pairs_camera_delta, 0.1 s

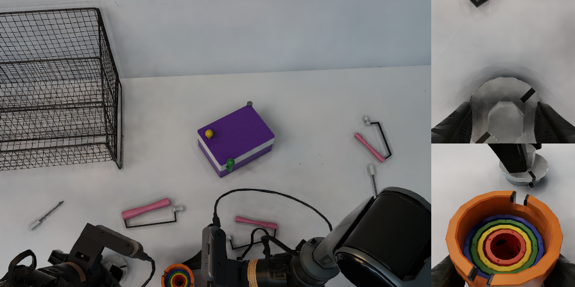R -58 249 726, -88 23 42, 2 -86 50, 51. L -193 225 734, 18 17 97, 89 39 -23, 40. Camera 783, 0 -49 -87

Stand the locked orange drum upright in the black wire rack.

R: position x=+0 y=-1 z=+0 rotation rx=+0.2 ry=+0.2 rz=+0.0 grip=-41 | L: position x=+0 y=+1 z=+1 rotation rx=-0.1 ry=-0.3 rz=+0.2 grip=-40
